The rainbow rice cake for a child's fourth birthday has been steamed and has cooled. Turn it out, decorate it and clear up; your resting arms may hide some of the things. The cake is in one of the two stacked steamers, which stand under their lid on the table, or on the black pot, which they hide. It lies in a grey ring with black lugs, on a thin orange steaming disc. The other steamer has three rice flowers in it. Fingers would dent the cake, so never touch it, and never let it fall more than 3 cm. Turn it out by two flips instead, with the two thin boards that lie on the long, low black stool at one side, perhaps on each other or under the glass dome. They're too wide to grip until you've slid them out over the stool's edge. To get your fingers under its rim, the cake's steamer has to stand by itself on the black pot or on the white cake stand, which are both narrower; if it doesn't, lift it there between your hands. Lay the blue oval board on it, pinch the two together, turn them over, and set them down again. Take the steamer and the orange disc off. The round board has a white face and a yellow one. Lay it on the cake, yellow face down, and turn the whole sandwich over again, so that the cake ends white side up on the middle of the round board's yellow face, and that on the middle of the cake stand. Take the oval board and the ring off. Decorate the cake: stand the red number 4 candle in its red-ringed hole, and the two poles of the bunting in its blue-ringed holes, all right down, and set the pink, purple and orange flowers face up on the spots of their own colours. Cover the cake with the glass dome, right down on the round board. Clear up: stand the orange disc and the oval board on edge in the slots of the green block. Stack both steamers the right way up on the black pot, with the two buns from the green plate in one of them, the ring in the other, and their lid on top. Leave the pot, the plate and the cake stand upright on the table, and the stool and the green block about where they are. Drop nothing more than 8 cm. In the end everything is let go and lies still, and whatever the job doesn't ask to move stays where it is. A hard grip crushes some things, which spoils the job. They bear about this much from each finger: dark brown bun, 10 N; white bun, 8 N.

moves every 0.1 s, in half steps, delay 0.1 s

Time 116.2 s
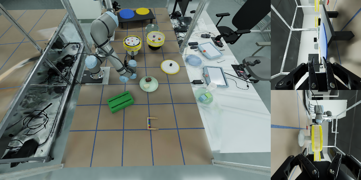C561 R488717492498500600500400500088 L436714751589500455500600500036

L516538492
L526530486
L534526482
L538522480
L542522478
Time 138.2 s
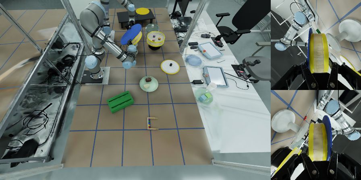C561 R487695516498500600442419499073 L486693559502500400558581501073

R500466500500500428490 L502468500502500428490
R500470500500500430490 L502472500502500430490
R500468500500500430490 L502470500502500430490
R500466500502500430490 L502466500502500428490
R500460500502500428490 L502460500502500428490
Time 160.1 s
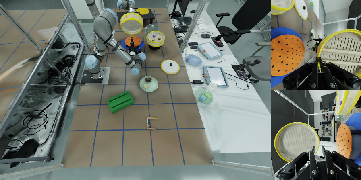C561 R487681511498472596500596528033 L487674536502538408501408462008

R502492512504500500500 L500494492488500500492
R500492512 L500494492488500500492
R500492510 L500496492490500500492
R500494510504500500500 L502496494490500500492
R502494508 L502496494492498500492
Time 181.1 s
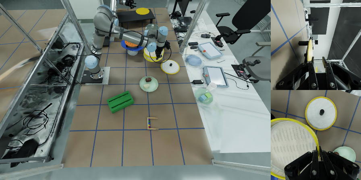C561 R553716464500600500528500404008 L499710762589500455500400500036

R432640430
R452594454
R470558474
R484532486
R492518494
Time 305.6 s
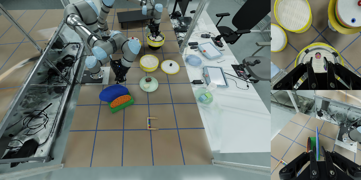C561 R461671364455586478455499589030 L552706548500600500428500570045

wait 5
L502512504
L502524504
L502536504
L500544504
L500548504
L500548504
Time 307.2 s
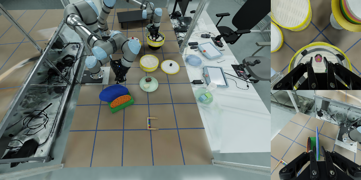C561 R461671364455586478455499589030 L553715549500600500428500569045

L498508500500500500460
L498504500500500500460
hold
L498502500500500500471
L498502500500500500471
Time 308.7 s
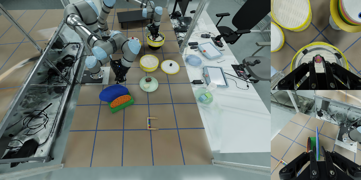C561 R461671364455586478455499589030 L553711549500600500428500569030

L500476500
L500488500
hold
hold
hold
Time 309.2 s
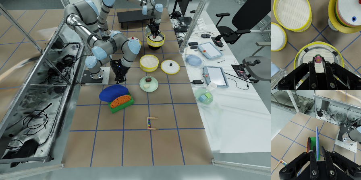C561 R461671364455586478455499589030 L553706549500600500428500569030

L500504500
L500504500
L498504500
hold
hold
hold
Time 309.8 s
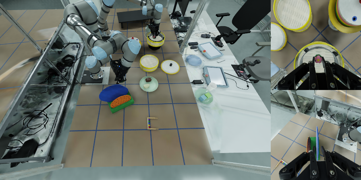C561 R461671364455586478455499589030 L553707549500600500428500569030

hold
L492496498500498502490
L470484496500490502490
L434466492500478502490
L390448491500466500490
L348434489500452500490
L310426491500442500490
L282428497500434500490
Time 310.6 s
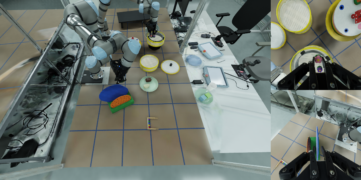C561 R461671364455586478455499589030 L541701548500600500419500559030

L264434503500430500490
L256448509500428500490
L262462515500432500490
L282476517500438500490
L316488517500446500490
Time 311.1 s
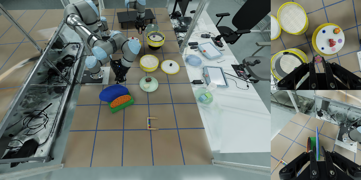C561 R461671364455586478455499589030 L507691549500600500404500527030

L362494515500460500490
L410498511500474500490
L448500506500486500490
L472502502500492500490
L486502500
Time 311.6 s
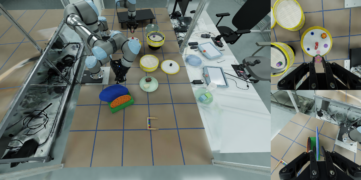C561 R461671364455586478455499589030 L487690551500600500400500508030

L494502498
hold
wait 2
L500512498
L500524500
L500536500
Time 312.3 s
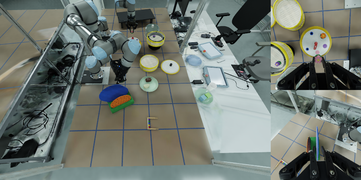C561 R461671364455586478455499589030 L486690551500600500400500506030

L500544500
L500548500
L500548502
L500550502
L500550502
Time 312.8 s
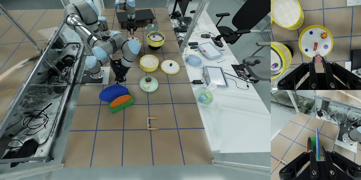C561 R461671364455586478455499589030 L486696551500600500400500506029

L500550502
L502552502
L502552502
L502550502
L502544502
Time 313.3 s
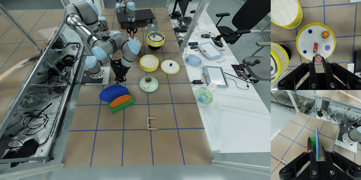C561 R461671364455586478455499589030 L486704551500600500400500506029

L502538502
L500526502
L500518502
L500510502500500500516
L500506502500500500516
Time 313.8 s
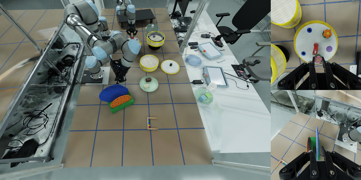C561 R461671364455586478455499589030 L486709551500600500400500506029

L502504502500500500516
L502502502500500500516
L502502502500500500511
hold
hold
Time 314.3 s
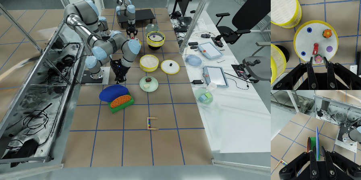C561 R461671364455586478455499589030 L486709552500600500400500506045

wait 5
L500470500
L500440498
L536414508
L574398516
L570418516
L556444514
L534468508
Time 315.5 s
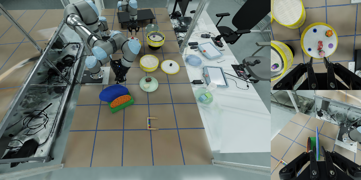C561 R461671364455586478455499589030 L492699553500600500400500506045

L518482504
L508490502
L504494500
L502496500
hold
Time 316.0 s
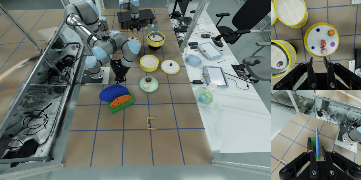C561 R461671364455586478455499589030 L495696554500600500400500506045

hold
L518498500500498500500
L564500504500490500500
L630508513500480500500
L698522527500468500500
L756538544500458500500
L712536541500466500500
L728552555500462500500
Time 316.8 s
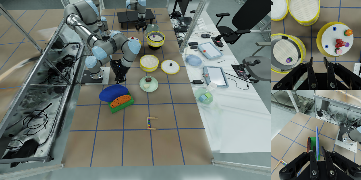C561 R461671364455586478455499589030 L517697556500600500400500495045

L724564567500462500500
L714572573500464500500
L678566565500470500500
L622550547498478500500
L572532530498486500500
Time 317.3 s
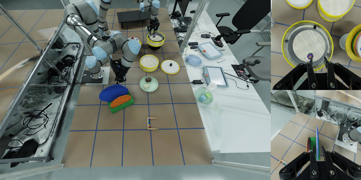C561 R461671364455586478455499589030 L549706566500600500403500477045

L536518516500492500500
L518508508
L508504504
L504502502
hold
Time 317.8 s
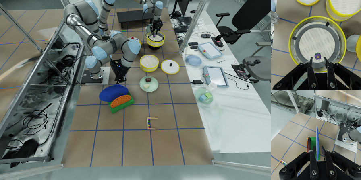C561 R461671364455586478455499589030 L556709568500600500404500472045

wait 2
L500514500
L498524500
L498536502
L496544502
L496548504
L498542504
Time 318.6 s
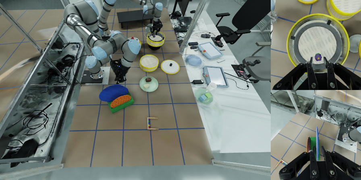C561 R461671364455586478455499589030 L556713569500600500404500472045

L498530502
L498520502
L498512500500500500460
L498506500500500500460
L498504500500500500460
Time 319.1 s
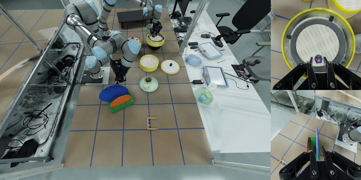C561 R461671364455586478455499589030 L556717569500600500404500472045

hold
L498502500498500500469
L498502500500500500469
L498502500500500500469
hold
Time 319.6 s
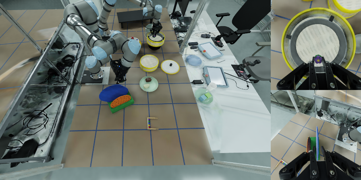C561 R461671364455586478455499589030 L556717569500600500404500472031

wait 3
L498462500
L498422500
L482398494
L468382488
L450384482
L440388478
L450414482
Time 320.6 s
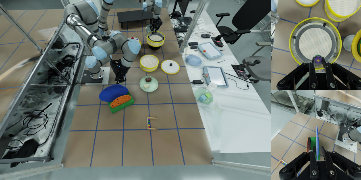C561 R461671364455586478455499589030 L552704568500600501404500471031

L464442486
L478466492
L488484494
L492492496
L496494496
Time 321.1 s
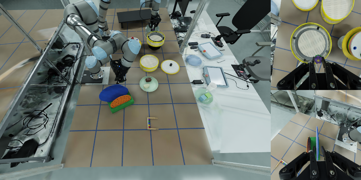C561 R461671364455586478455499589030 L548695567500600500404500472031

L496496498
L496496498
L498496498
L498498498
L498498498
L498498498
L498498498
L498498498
L498498498
L498498498
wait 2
L490498494498506500490
L466492478500518500490
L428484454500538500490
L382476431500560500490
L335470413500582500490
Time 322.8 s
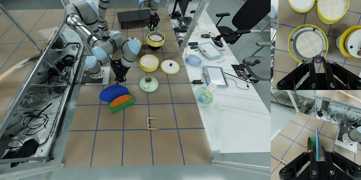C561 R461671364455586478455499589030 L543694564500600500402500479031

L295470403500600502490
L263474403500612502490
L310482427500590500490
L300488435500594500490
L294496447500596500490
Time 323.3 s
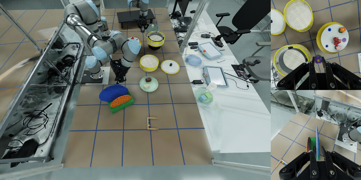C561 R461671364455586478455499589030 L514689550500600500404500527031

L284502453500600500490
L288508463500598500490
L312510475500586500490
L356512485500566500490
L406508493500544500490
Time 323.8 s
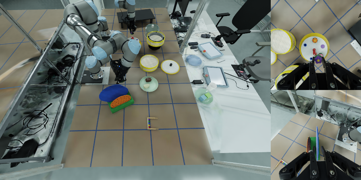C561 R461671364455586478455499589030 L484689543500600500428500569031

L446506496500526500490
L472504498500512500490
L488502500
L494502500
hold
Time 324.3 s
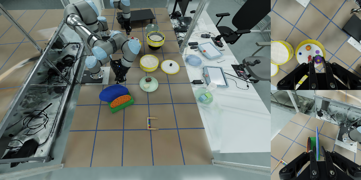C561 R461671364455586478455499589030 L475690542500600500439500579031

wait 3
L502512500
L502524500
L502536500
L500544500
L500548500
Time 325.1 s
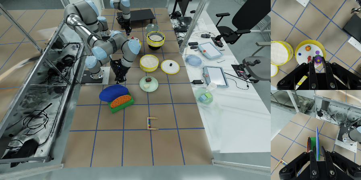C561 R461671364455586478455499589030 L474692542500600500439501579031

L500550500
L500550500
L500550500
L500550498
L500550498
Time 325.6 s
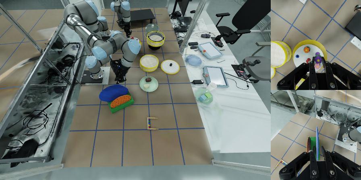C561 R461671364455586478455499589030 L474699542500600500439501579031

L500552498
L500550500
L500544500
L500538500
L500526500
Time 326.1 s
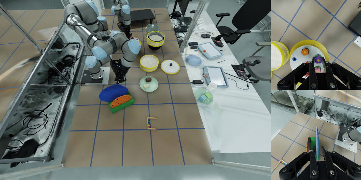C561 R461671364455586478455499589030 L474707542500600500439501579031

L500516500
L500510500500500500514
L500506500500500500514
L500504500500500500514
L500502500500500502514
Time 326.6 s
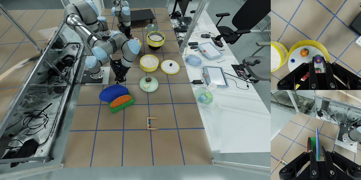C561 R461671364455586478455499589030 L474709542500600500439501579033

L500500500500500502511
hold
hold
hold
hold
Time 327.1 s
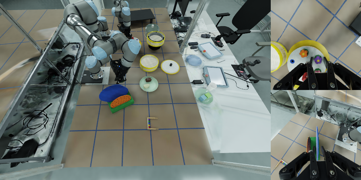C561 R461671364455586478455499589030 L474709542500600500439500579045

hold
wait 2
L502470500
L500442500
L500418500500500498509
L500402500500500498509
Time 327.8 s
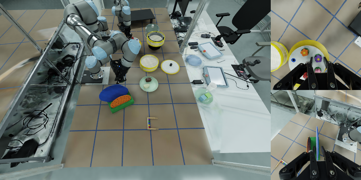C561 R461671364455586478455499589030 L474706542499600500439500579045

L500398500500500498509
L498396500500500500509
L498420500
L498444500
L498468500
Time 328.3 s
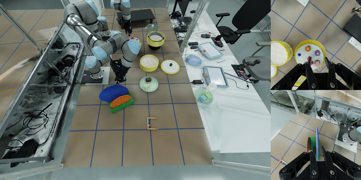C561 R461671364455586478455499589030 L475692542500600500439500579054

L498484500
L498494500
hold
hold
L500506500
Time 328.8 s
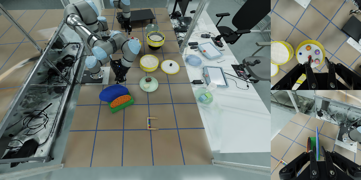C561 R461671364455586478455499589030 L474689542499600500439500579054

L500506500
L500506500
L500504500
hold
hold
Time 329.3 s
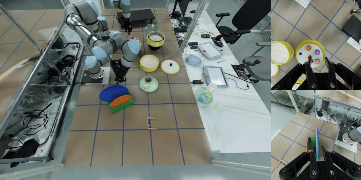C561 R461671364455586478455499589030 L474689542500600499439500579054

L524502508502498500500
L584506533502490500500
L672514581500480500500
L765524646500468498500
L733522635500472498500
L675518607500478498500
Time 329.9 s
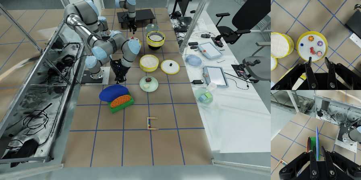C561 R461671364455586478455499589030 L491691550500600500434500575054

L709530661500474500500
L659524629500480500500
L719544715500470500500
L671536679500476500500
L702556753500468500500
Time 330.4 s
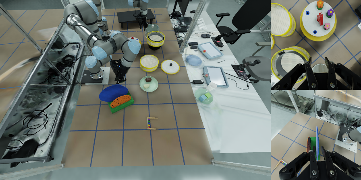C561 R461671364455586478455499589030 L521696572500600500424500566054

L651544701500476500500
L660558755500472498500
L615544697500478498500
L609550719500478498500
L585544689500480500500
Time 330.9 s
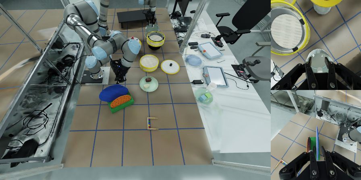C561 R461671364455586478455499589030 L546704605500600500416500554054

L561532642500486500500
L539520594500490500500
L522510552
L512504526
L506500512
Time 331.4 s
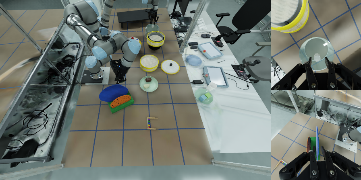C561 R461671364455586478455499589030 L554709625500600500413500548054

L504498506
L502496504
L502496504
L502496504
L502496502
L502496502
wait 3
R524474472
R550448444
R550450446520464508500
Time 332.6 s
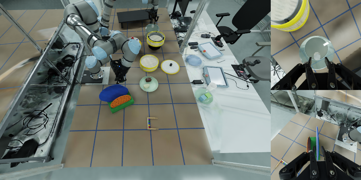C561 R461671363455586478455499589030 L555708626500600500412500548054

R540460456538426518500
R524478474556394526500
R512490486566370532500
R506496494572360536500
R502498498576354538500
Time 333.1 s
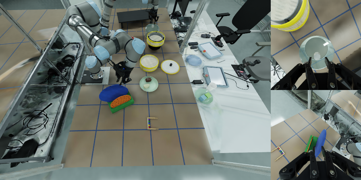C561 R467665357455587478426477563030 L555708626500600500412500548054

R502498498576352538500
R500498498578350538500
R502500500560386530500
R502500500540422520500
R500500500524456512500
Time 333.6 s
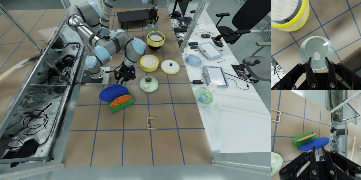C561 R467665357455587478414452486030 L555708626500600500412500548054

R500500500512478506500
R500500500506490502500
R506504496504494500500
R520520488506494496500
R540542474512490490500
